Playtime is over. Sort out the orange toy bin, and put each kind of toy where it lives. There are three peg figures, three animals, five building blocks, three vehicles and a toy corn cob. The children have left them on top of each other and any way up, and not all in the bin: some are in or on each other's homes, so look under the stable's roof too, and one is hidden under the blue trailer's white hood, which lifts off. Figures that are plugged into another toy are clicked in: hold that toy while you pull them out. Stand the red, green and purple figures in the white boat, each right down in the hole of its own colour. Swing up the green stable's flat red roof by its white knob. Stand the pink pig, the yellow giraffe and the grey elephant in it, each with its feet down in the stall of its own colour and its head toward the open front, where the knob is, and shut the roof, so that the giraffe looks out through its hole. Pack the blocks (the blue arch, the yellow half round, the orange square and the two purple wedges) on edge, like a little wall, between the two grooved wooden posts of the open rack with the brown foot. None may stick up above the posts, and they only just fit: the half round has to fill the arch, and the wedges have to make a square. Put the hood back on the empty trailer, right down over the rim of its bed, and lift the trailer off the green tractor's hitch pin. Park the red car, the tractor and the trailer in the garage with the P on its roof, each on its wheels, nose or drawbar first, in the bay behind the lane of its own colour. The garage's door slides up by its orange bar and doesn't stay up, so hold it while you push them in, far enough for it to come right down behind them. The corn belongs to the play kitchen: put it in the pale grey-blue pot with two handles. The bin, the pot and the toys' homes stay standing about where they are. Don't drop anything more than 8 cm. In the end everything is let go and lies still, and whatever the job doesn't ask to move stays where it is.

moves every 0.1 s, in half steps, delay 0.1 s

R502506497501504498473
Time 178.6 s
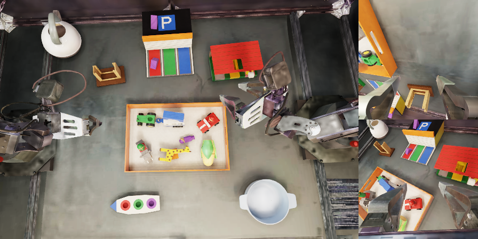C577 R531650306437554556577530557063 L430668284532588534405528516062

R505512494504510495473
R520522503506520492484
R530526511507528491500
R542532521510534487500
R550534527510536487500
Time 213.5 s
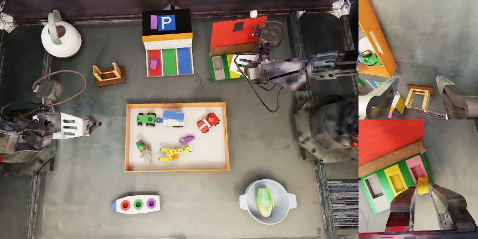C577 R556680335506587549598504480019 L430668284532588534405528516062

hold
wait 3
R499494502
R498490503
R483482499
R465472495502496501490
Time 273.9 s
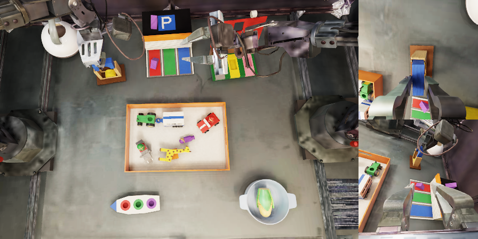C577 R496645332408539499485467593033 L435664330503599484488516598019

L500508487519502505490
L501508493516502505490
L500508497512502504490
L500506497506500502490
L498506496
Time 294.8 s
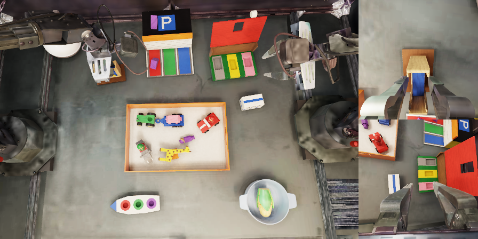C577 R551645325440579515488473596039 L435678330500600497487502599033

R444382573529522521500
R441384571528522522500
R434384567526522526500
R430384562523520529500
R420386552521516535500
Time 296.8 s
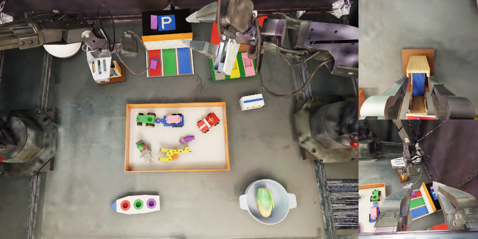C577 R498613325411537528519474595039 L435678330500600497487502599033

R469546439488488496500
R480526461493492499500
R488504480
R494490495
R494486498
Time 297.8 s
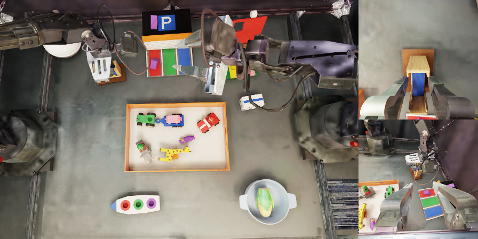C577 R494621316411541519512480597039 L435678330500600497487502599033

R497492500
R499492502
hold
hold
hold
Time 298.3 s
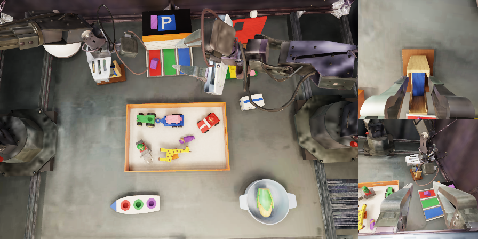C577 R493620316410540519512480597039 L435678330500600497487502599033

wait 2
R498502499497500495500
R498506493496498489500
R499536482492496481500
R499564469490494474500
R499564469490494477500
R499566469489494476500
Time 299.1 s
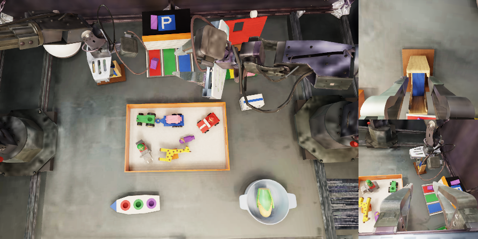C577 R493626313415550515507483598039 L435678330500600497487502599033

R501574470488496473500
R501574467488496473500
R503576464488494473500
R504580463488494473500
R504580463488494473500
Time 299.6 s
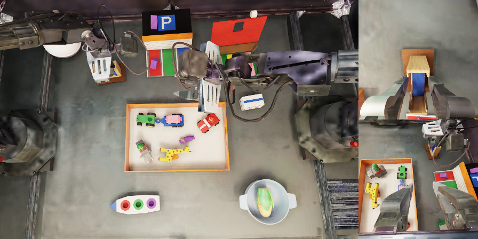C577 R493641306426567507501490600039 L435678330500600497487502599033

R506580461490494471500
R507576462490494471500
R508568468490494474500
R506550474492498481500
R505540481494498485500
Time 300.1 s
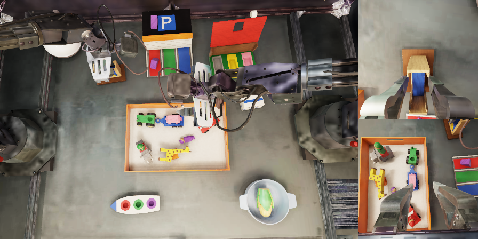C577 R494657299440580499495498600039 L435678330500600497487502599033

R507536482494498488500
R507532485494498488500
R506528487496498489500
R506522487496498492500
R504518488498498493500
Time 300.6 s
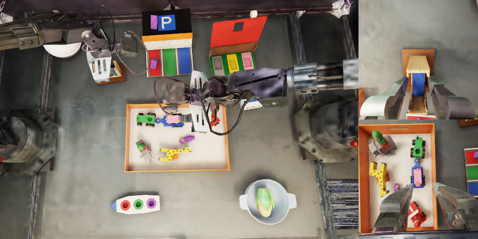C577 R495664296447585495494502600039 L435678330500600497487502599033

R505514491
R505516491498498496500
R505516491498498496500
R506516492
R505510494
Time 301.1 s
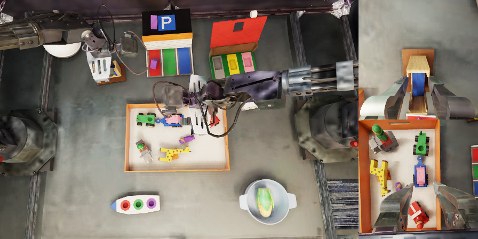C577 R495667294449586493494504600039 L435678330500600497487502599033

R507508495
R507508498
R506508499
R507508498
R507506498
R507506498
R507506498
R504504501
R503500500
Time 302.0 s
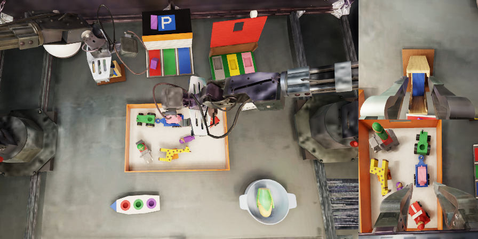C577 R495668293450586493493504600039 L435678330500600497487502599033

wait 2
R500506500500502497500
R497512500
R488524498
R483530499
R480522502500504500500
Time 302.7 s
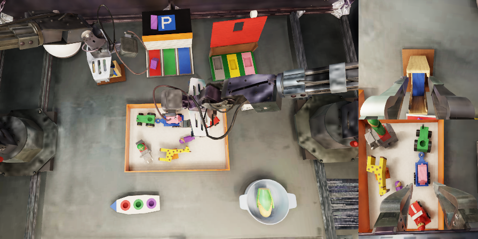C577 R496671293452587493493504600039 L435678330500600497487502599033

R479516501
R479512501
R479510501
R482508501
R483504502
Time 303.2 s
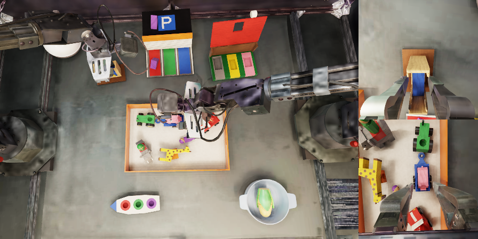C577 R493677293453588494495504600039 L435678330500600497487502599033

R482502501
R480502499
R480500499
R484496500
R489494501
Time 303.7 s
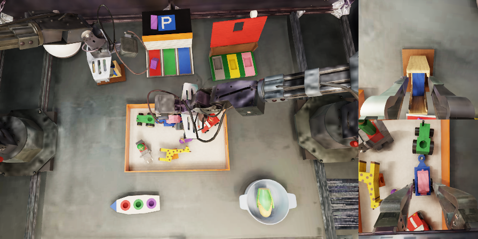C577 R492679293453588494495504600039 L435678330500600497487502599033

R489492501
R489492501
R493496502
R496496502
R497498500499500502471
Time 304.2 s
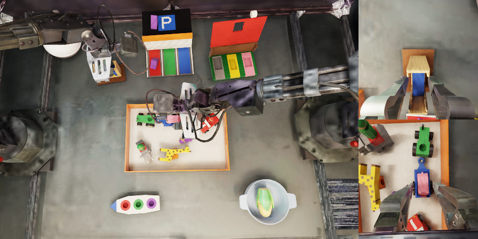C577 R490678293452587494495504600039 L435678330500600497487502599033

R498500499500500500471
R500500500500500500483
R500500503500500500491
R500500500500500500491
R500500500500500500491
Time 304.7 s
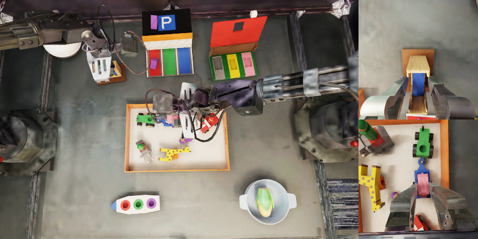C577 R490678293451587494495504600020 L435678330500600497487502599033

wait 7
R497494500
R494490501
R497482500
R499472502
R500472500
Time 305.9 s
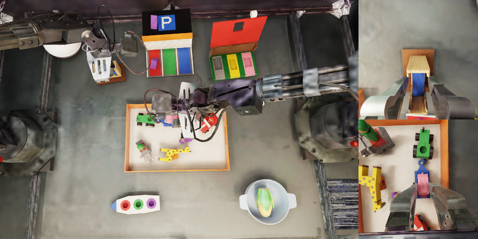C577 R490677293452588494495504600020 L435678330500600497487502599033

R497468498
R500470497502504504490
R504470498502506504490
R519464508505516504490
R536462519506526502490
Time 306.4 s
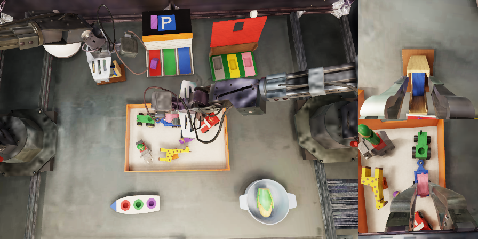C577 R491674294452588496499504600020 L435678330500600497487502599033

R552468531510532500490
R559472542513536500490
R564480548513538500490
R564484551514538498490
R564488554514538498490
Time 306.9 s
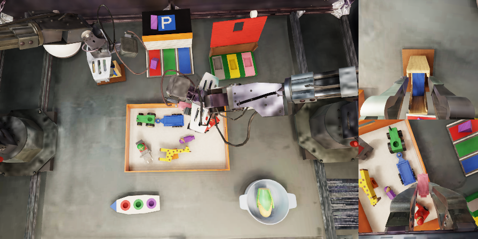C577 R502668302454587516529499596020 L435678330500600497487502599033

R566490555514538498490
R569494555512538497490
R569496558512540497490
R572498560512542497490
R574500564512542497490
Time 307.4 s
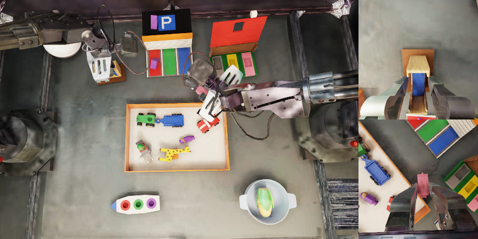C577 R516667313463586536558491581020 L435678330500600497487502599033

R552500547510528497490
R552502547510528497490
R563504550510534497490
R552502541508526496490
R552502544508528496490
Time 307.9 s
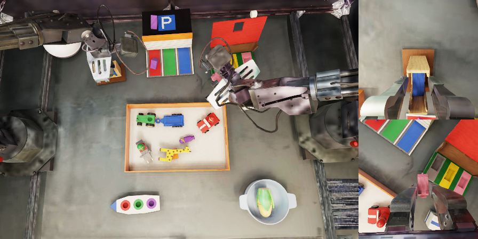C577 R528667322474583549576486563020 L435678330500600497487502599033

R563506550510536497490
R553506542508528496490
R556508545508528496490
R564512548511534496490
R554512541508528496490
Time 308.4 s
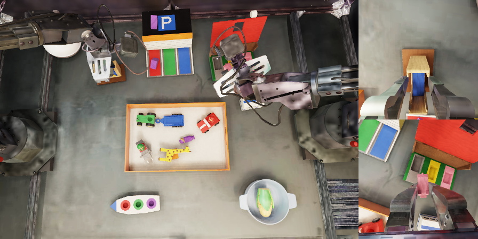C577 R537668330486581557588484544020 L435678330500600497487502599033

R553516537508526493490
R553522537508526493490
R555522536508526493490
R544518528505520494490
R538518523505516494490
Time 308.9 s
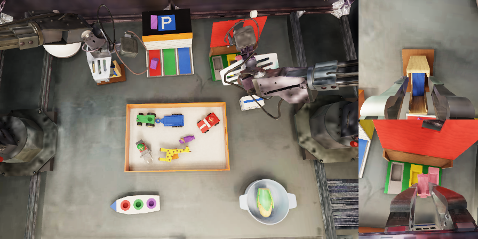C577 R546670336497578563595483526020 L435678330500600497487502599033

R535518520505514494490
R536518519505512494490
R533516516503510492490
R530514514502510494490
R532514515502510494490
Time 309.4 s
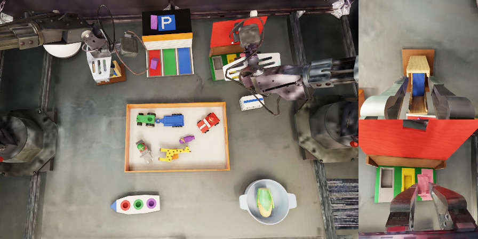C577 R550672339503577564597482517020 L435678330500600497487502599033

R529512515504510495490
R529512515504508495490
R524510512502506494490
R521508506502504494490
R516506505502502494490
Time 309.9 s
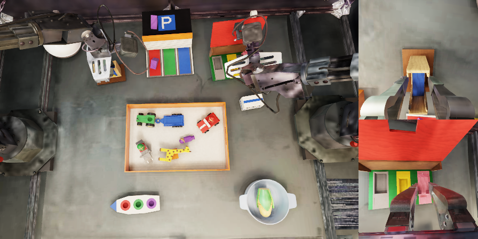C577 R552673341506576565597482513020 L435678330500600497487502599033

R515506504502502494490
R518506504502502494490
R515506504
R512506502
R509504502
R504502501
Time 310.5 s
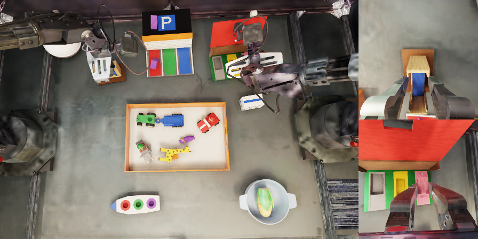C577 R553674341508575565597480512020 L435678330500600497487502599033

R504502501
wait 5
R500500497
R497500498500498500490
hold
R496500499
R496500499
R496506499500498497490
R498510499
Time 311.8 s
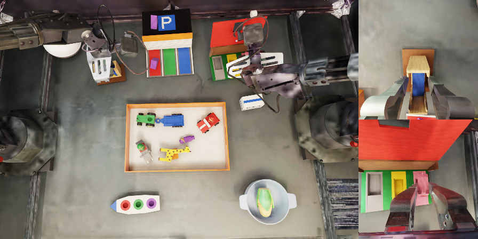C577 R554675342509575565597479511020 L435678330500600497487502599033

R500512500498498496490
R501510498
R501508496
R502504497
R498502496
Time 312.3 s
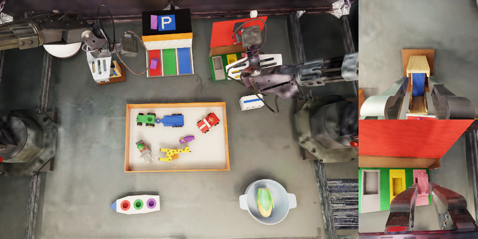C577 R555677341510576565596477512020 L435678330500600497487502599033

R495502493
R492502491
R490500490
R492498491
R494496495499498504490
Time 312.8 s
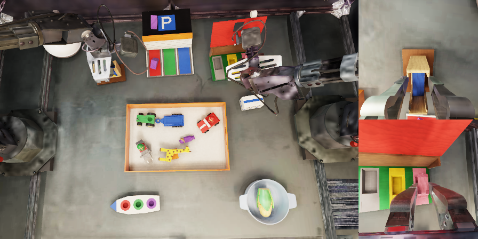C577 R555677341511575565596476512020 L435678330500600497487502599033

R498498499495498509490
R503498502490498515490
R505500504485500522490
R508502506481500523490
R508508506481500523490
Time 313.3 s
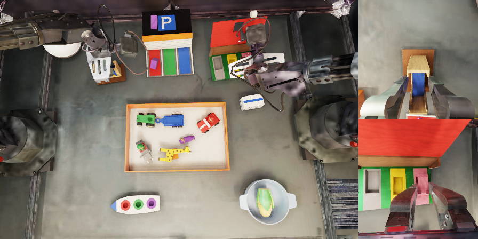C577 R555677341503580560598486514020 L435678330500600497487502599033

R506510505483502522490
R506512502485502516490
R505508504486502514490
R499504502491500511490
R497504500494500508490
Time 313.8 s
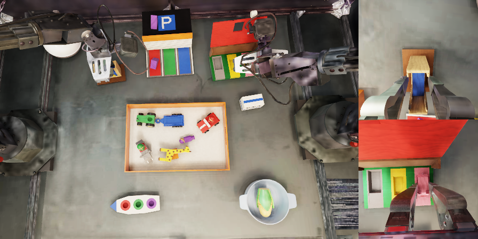C577 R555680342492586551599501514020 L435678330500600497487502599033

hold
R500502497
R500504497
hold
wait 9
R500502497500498500515
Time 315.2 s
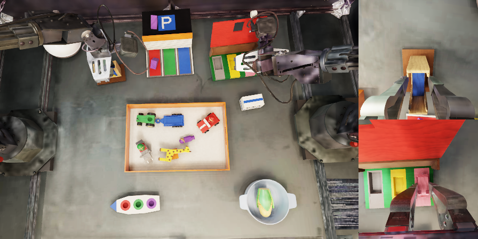C577 R555680342490586550599503514020 L435678330500600497487502599033

R500502497500498500515
R497502498500498500511
hold
hold
hold
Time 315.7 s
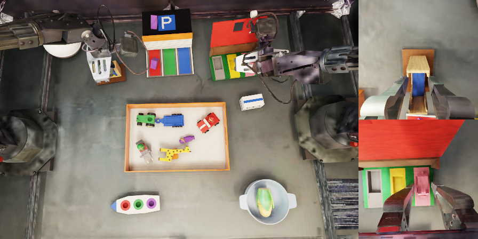C577 R556681342490586549599503515033 L435678330500600497487502599033

hold
R498494499
R498490499
R495472491500498500500
R491454485499494502500
R472438475499482502509
R457430468497474500509
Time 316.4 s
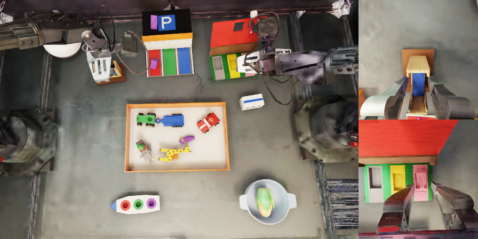C577 R556677340491587548599501517035 L435678330500600497487502599033

R438436459497466500505
R430446457496462499500
R447462470496472502500
R445468469496472502500
R435466463496466502500
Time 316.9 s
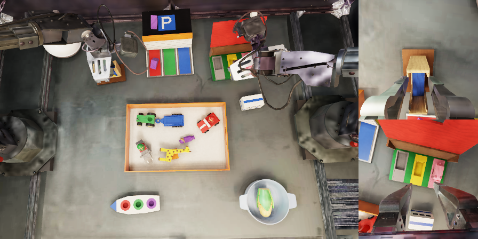C577 R546668333483590541592499540041 L435678330500600497487502599033

R445472469499474502500
R443478465497472500500
R436480462497464498500
R448482469496472499500
R443484465496472499500
